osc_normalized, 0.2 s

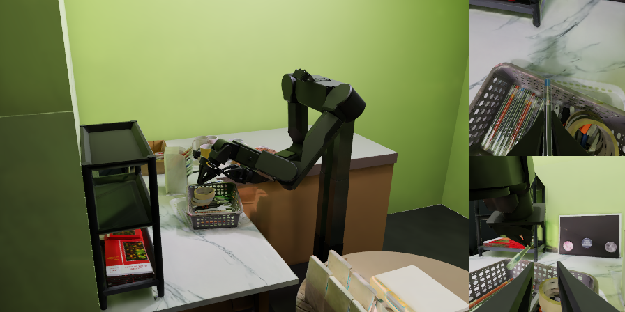R 433 -25 150, 91 23 33, 24 -97 0, 26. L 568 56 156, 62 9 -78, 16 -99 1, 8. Camera 1010 1610 856, -33 -88 -34, -94 35 0

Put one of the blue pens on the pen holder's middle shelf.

[0.022, 0.042, -0.008, 0.001, -0.002, -0.008, 0.44, 0.008, -0.027, 0.012, -0.004, -0.006, 0.045, 1.00]
